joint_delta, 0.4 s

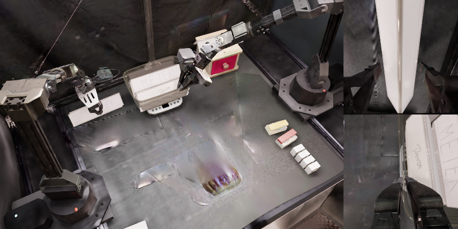R joints -31 10 24 54 24 -72, 197 -9 117, 3 71 -71, 100 -5 -1, 3. L joints 66 12 28 -12 44 70, 331 288 31, 0 -18 -98, 100 2 -1, 63. Camera -388 331 928, 50 -26 -82, -46 -89 0

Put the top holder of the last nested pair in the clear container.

R500500500500500500497 L501514508494479509501
